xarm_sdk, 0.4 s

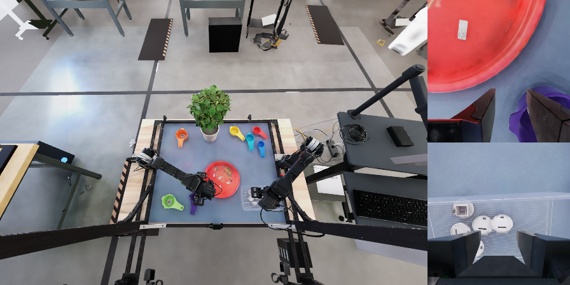R -197 -283 75, 0 3 -100, -4 -100 -3, 43. L -171 87 72, 2 -15 -99, -100 8 -3, 26. Camera -301 19 1035, 43 0 -90, 0 -100 0
right.set_servo_cartesian([-197.3, -283.0, 75.0, -178.5, -0.2, -2.4])
right.set_gripper_position(461)
left.set_servo_cartesian([-171.0, 87.2, 72.2, -178.3, -8.3, -95.0])
left.set_gripper_position(275)

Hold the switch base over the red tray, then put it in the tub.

right.set_servo_cartesian([-194.0, -275.0, 98.1, -175.2, 1.6, -7.5])
right.set_gripper_position(466)
left.set_servo_cartesian([-186.4, 103.9, 78.0, -177.0, -5.1, -91.4])
